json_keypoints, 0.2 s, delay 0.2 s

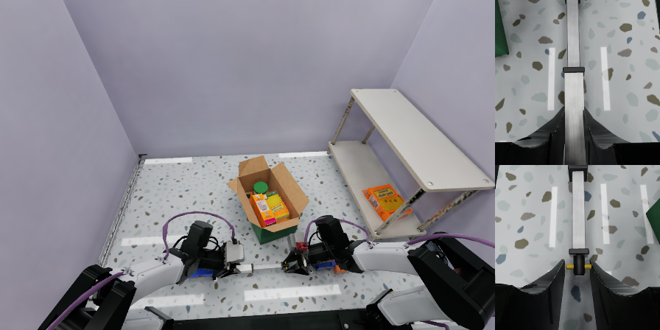R 174 -75 35, -2 90 -43, 100 0 -4, 27. L 172 87 40, 0 -85 -52, -100 -1 2, 19. Camera -89 68 812, 68 -4 -73, -6 -100 0
{"right": {"points": [175.9, -182.8, 86.8, 150.3, -74.8, 35.5, 197.2, -74.7, 33.8]}, "left": {"points": [172.2, 189.3, 103.0, 152.3, 86.9, 40.5, 191.8, 87.2, 39.7]}}

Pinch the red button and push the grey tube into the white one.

{"right": {"points": [176.4, -160.9, 85.4, 165.0, -52.4, 34.4, 185.0, -52.3, 34.1]}, "left": {"points": [172.3, 144.3, 103.1, 163.1, 41.8, 40.5, 183.1, 42.1, 40.4]}}
